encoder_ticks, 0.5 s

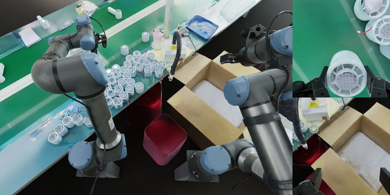R joints -73 -55 -111 -76 83 15, 380 -362 428, 49 2 -87, 0 -100 -2, 87. L joints -73 -116 -90 -64 90 91, 648 369 118, 0 0 -100, -97 -26 0, 56. Camera -130 2 1019, 48 2 -88, 4 -100 0
1221,1428,785,1187,2989,2222,87,1219,732,1026,1315,3072,3089,56

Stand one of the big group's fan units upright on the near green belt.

1221,1428,785,1187,2989,2222,87,1219,711,1002,1361,3072,3089,16
